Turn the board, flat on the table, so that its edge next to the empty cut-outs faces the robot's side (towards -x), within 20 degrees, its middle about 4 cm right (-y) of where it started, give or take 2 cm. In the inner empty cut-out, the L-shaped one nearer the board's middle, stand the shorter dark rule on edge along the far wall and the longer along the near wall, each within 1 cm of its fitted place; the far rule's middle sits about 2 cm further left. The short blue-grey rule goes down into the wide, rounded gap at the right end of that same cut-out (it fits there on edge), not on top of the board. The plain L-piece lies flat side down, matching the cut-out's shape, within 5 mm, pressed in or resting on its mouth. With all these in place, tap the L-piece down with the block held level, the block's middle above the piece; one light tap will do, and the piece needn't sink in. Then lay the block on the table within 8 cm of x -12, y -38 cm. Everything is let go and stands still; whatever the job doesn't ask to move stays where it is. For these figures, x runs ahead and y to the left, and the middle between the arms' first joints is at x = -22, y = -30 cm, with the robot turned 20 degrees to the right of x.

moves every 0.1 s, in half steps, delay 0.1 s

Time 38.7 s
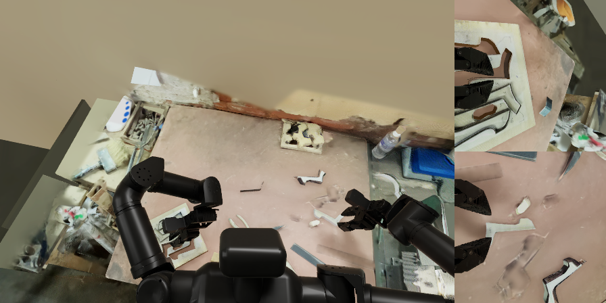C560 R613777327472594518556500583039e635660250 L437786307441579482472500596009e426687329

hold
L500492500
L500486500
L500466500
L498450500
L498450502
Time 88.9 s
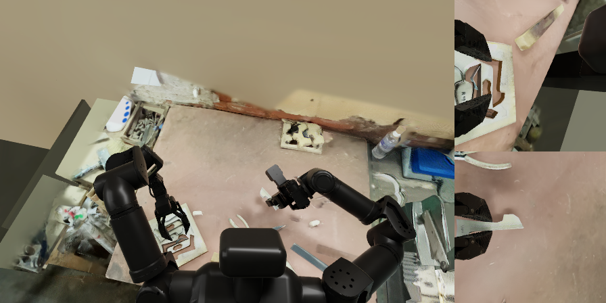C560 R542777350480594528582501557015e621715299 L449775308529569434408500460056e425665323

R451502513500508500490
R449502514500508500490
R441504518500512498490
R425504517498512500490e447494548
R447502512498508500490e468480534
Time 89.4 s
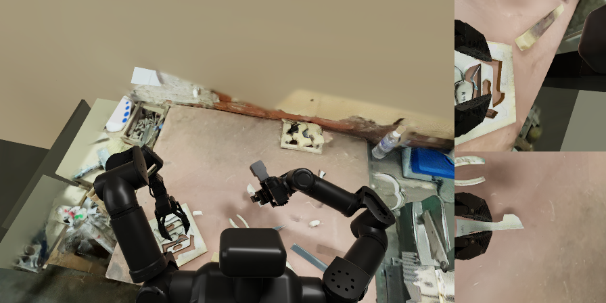C560 R529777354483594529587501550015e612717307 L449775308529569434408500460056e425665323

R453498517502510500490
R443500522502514500490
R427504517500514500490
R449504512498508500490e458476533
R449504512498508500490e458468533
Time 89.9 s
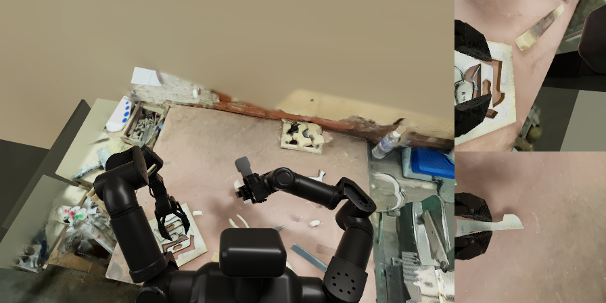C560 R514777358485594531592501540015e601717315 L449775308529569434408500460056e425665323

R448500526502514496490
R429502521502516498490
R453504509500508500490
R461518509500508500490e461476521
R457532515500512498490e453474521
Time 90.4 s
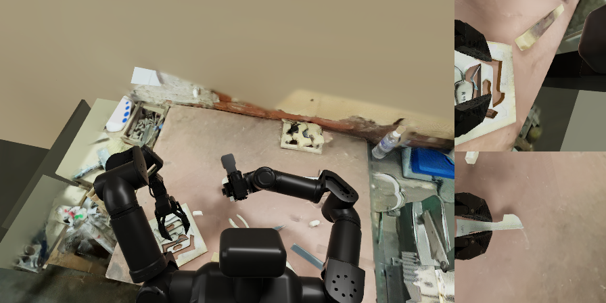C560 R499777361487594532595502531015e588714322 L449775308529569434408500460056e425665323

R471542512502506496490
R486550507
R502548502
R502538500
R502522502e498488504
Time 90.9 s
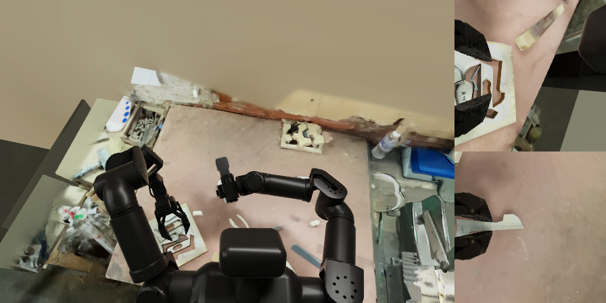C560 R493787362489594532596502527015e582713324 L449775308529569434408500460056e425665323

R504514502e498480506
R506502506502500498524
R502500502500500500524
R500502500500500500521
R502502502500500500509
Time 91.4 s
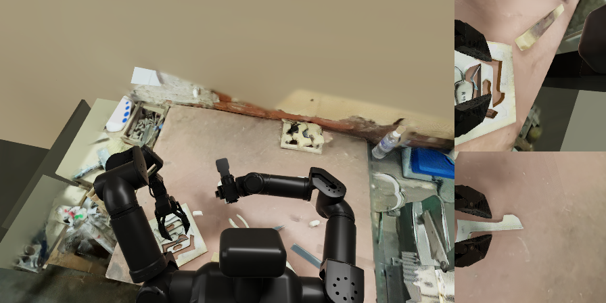C560 R494789363489594532596502527029e581711325 L449775308529569434408500460056e425665323

hold
hold
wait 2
R502492502
R502484500
R500458500
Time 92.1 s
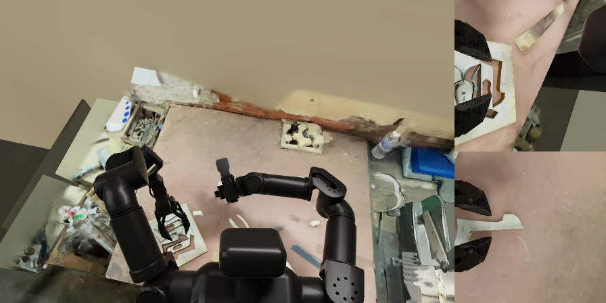C560 R494789363490594532596502527037e582710325 L449775308529569434408500460056e425665323

R496436500
R496432504
R498442502e503450510
R498468500e501462508
R500486504
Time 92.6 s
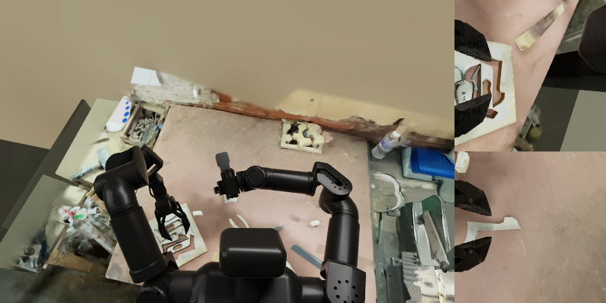C560 R494777363489594531596502527037e583704326 L449775308529569434408500460056e425665323

hold
hold
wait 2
R514500497500502500500 L507500512504502502500
R528498498500504500500 L516500523506502502500
R554498498500508498500 L531500540510504503500
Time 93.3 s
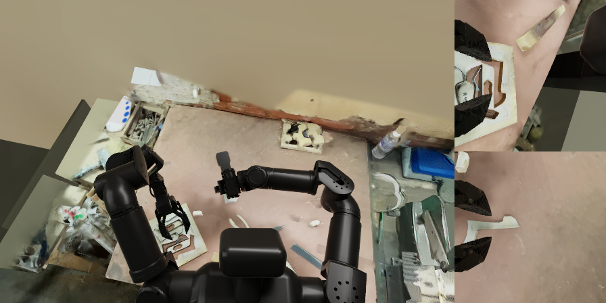C560 R495775363489594532597502526037e585702326 L450775309528570435408500460056e426664323

R570498497500510498500e557480484 L538502553515504507500
R562500498500508500500e551474486 L533502548512504505500e516486501
R564496502500508500500 L529502546512504505490e506488498
R570496499500508500500 L538502551514502505490
R574498499500510500500 L542500553517504507492
